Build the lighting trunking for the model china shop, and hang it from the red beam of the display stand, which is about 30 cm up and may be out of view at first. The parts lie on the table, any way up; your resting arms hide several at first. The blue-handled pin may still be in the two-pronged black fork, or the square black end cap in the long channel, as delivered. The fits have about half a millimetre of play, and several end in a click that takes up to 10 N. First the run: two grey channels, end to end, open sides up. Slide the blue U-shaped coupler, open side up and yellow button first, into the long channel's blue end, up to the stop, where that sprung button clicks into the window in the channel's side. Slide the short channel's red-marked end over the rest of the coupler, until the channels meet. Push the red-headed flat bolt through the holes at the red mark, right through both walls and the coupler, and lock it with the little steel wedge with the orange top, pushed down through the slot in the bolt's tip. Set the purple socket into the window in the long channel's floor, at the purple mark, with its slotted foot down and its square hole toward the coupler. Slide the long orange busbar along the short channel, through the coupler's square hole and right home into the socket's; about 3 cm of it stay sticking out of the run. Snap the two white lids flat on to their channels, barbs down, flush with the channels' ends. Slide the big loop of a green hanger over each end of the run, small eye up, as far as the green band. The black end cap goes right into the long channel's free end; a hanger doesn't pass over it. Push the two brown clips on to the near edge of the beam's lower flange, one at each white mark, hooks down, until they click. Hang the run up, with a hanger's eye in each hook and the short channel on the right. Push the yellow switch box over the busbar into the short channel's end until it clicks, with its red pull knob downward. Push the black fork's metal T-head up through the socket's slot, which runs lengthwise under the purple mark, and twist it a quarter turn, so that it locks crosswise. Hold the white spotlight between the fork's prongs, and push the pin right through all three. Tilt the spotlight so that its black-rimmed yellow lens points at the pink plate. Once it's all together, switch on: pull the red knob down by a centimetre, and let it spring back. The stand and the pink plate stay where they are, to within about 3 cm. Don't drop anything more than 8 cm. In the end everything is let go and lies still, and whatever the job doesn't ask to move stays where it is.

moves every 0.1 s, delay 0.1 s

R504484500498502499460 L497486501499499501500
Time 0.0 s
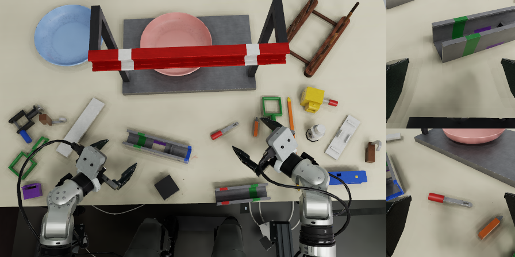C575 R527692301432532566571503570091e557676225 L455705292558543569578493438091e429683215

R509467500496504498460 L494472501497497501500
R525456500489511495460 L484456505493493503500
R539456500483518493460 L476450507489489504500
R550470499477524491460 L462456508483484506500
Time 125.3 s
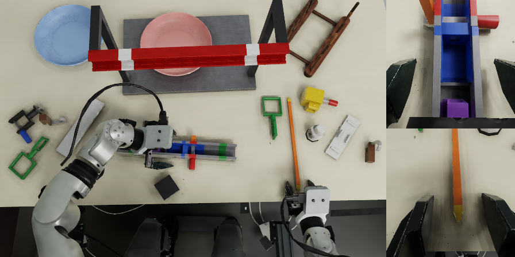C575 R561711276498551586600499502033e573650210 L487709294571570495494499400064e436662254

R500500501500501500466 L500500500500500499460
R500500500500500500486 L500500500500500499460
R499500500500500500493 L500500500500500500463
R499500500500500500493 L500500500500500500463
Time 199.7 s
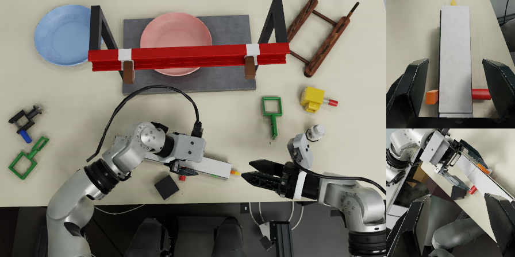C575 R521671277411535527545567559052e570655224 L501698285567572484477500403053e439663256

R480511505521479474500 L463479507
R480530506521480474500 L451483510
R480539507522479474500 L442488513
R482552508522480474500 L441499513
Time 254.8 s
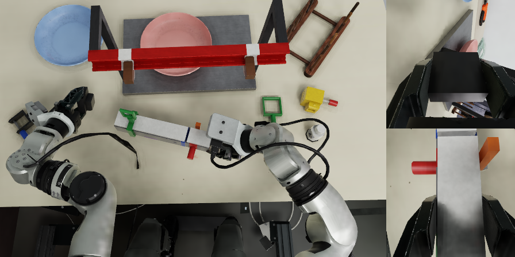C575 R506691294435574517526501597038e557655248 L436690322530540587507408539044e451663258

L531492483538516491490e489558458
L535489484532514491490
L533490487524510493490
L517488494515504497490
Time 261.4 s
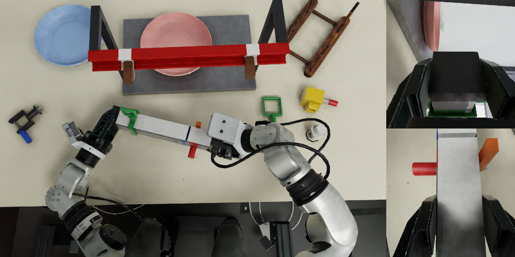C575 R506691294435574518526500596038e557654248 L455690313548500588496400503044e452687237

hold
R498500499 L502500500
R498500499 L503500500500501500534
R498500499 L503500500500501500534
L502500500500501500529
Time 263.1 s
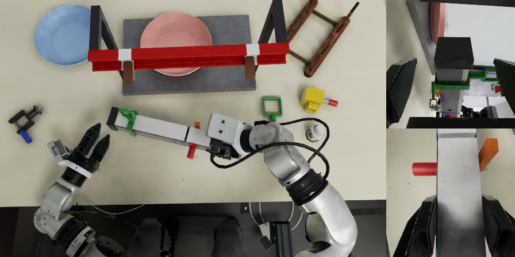C575 R506691294435574517526500597038e557654248 L446690300543506590501400506076e450690230

L434514485491471526500
L435518488489472531500
L446512491490479537500e490501483
L454506492491485542500e486500481
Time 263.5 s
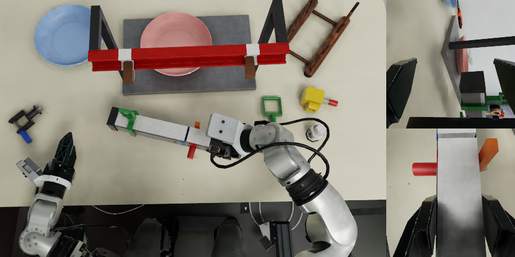C575 R506691294435574517526500597038e557654248 L424695296508524597531407521076e448691224

L467499496492493544500
L474496498492497544500
L481493499492502544500
L485490499492505544500
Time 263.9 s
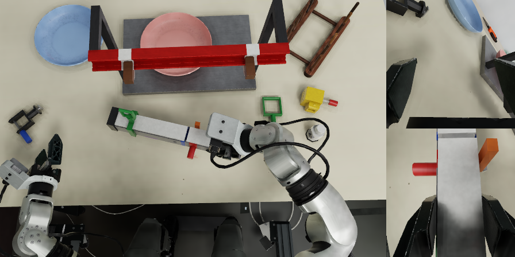C575 R506691294435574517526500597038e557654248 L414694296489531595572436529076e442690218

L493489500493508544500
L498490500493509544500
L505491501495511543500
L509492501496513543500
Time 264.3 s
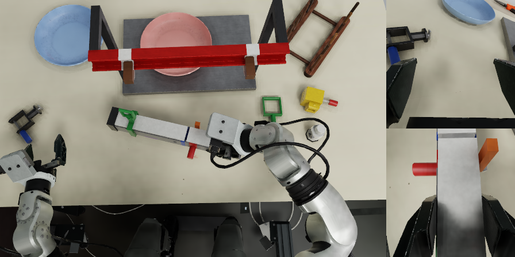C575 R506691294435574517526500597038e557654248 L414691297487531594596482520076e435687213

L514493501498515542500
L517494501499516542500
L523495502500518541500
L526497502501519541500
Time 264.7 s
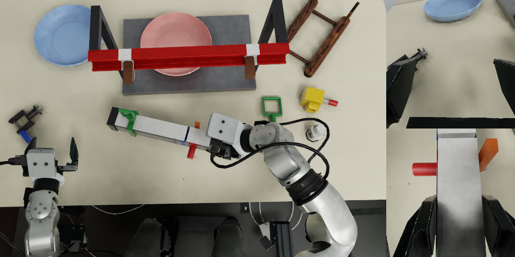C575 R506691294435574517526500597038e557654248 L421690298494528596596529498076e428682209

L532499503502521540500
L537502502502523539500
L543504501503525537500
L547505500505526536500
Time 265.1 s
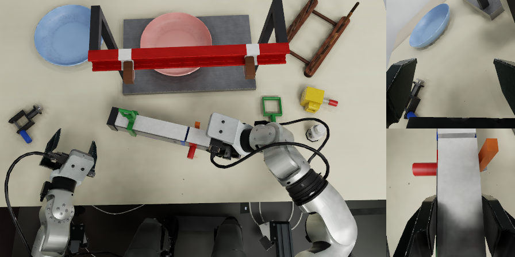C575 R506691294435574517526500597038e557654248 L435691299511527596569567473076e423677209

L550503499509526535500
L552504498511527534500
L554503493516527531500
L555502490519527529500
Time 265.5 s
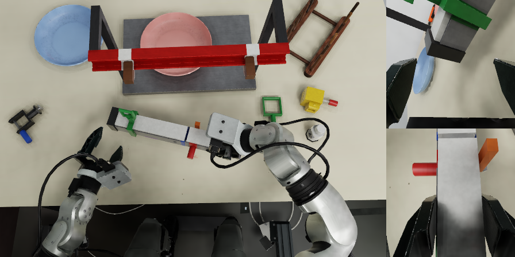C575 R506691294435574517526500597038e557654248 L456691298534524591528590466076e420675214

L552497484526525520500
L549492482531524513500
L541493494525517506500
L535494509517511504500
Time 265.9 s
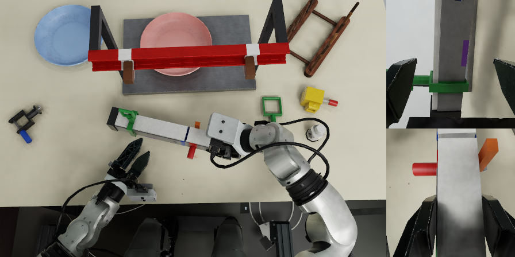C575 R506691294435574517526500597038e557654248 L475689293557504582506599491076e422676218

L518498511509504503500
L504501506504500503500
L495501502502499502500
L495498502e498497501
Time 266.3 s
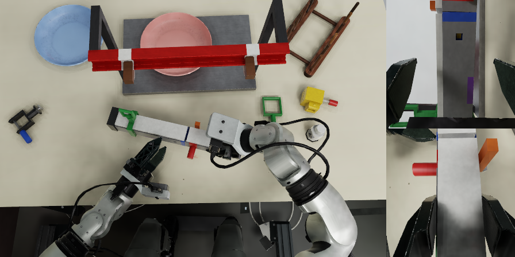C575 R506691294435574517526500597038e557654248 L481689295561500579504600497076e425679222

L495498503
L495497503502498501500
L496497503
L496497502
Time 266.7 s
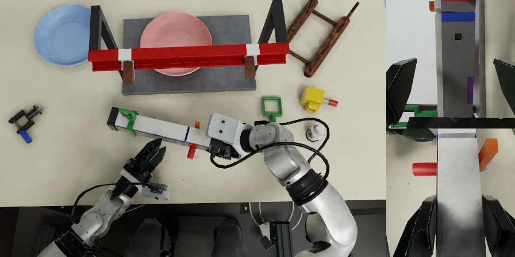C575 R506691294435574517526500597038e557654248 L481689296561500579503600498076e425678222

L498498501
hold
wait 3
L506502510499499499500
L513503521
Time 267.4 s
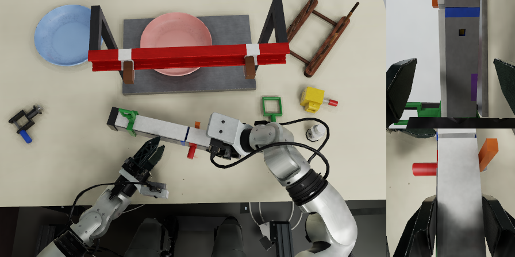C575 R506691294435574517526500597038e557654248 L481688296561499580504600499076e426679224

L514505523
L511507518
L506505509
L504502504
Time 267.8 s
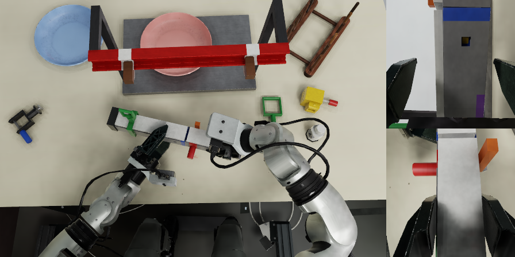C575 R506691294435574517526500597038e557654248 L485689303560499580504600498076e429681228

L502501501
L502500501
L502500501
L501500501499500500460
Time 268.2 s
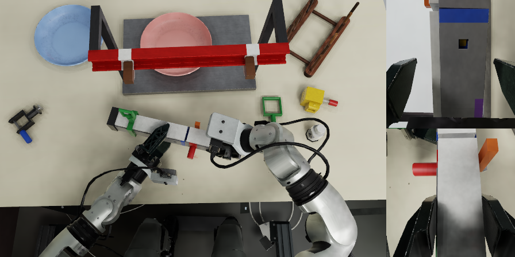C575 R506691294435574517526500597038e557654248 L485689303560499580504600498076e430681229

L501500500499500500460
L501500500500500500460
L501498500500500499460
L501499500500500499460
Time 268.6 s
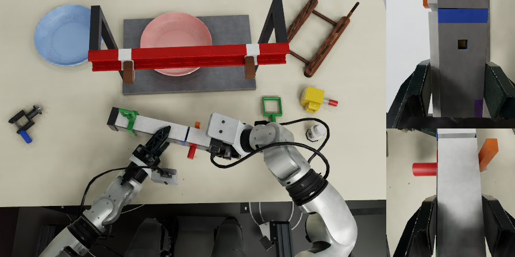C575 R506691294435574517526500597038e557654248 L485690303560500580503600497041e430681229

L500499500500500499460
L500499500500500500460
hold
hold
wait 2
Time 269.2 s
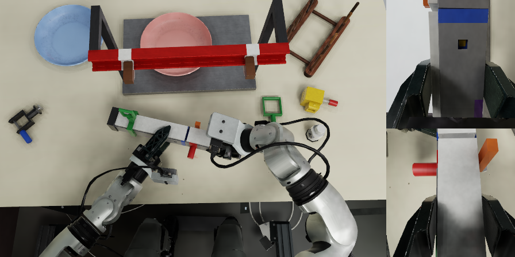C575 R506690294435574517526500597038e557654248 L485689304559500580504600497041e430681229

R499500500500500500514
R499500500500500500511
R500501499500500500509
R502505498 L499497500
R502505498 L500497500
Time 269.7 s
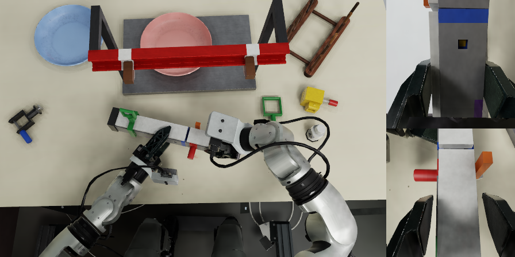C575 R505689295434573518525499597048e557654248 L485690303559502580503600496041e430681229

R502504498 L500497500
R506498498 L500498501
R509491497
R511485497
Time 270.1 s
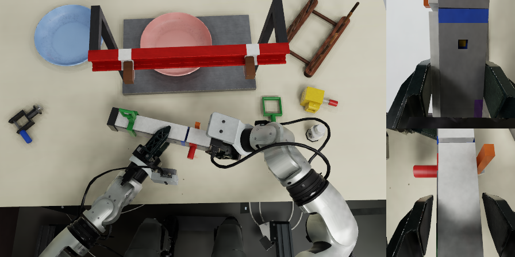C575 R507689294435574518526500597048e558653248 L485690303559501580503600497041e430681229

R511481498500501500500
R516475502500509500500 L494499500
R523471505500516500500 L488500500
R531465510499528500500 L479500500
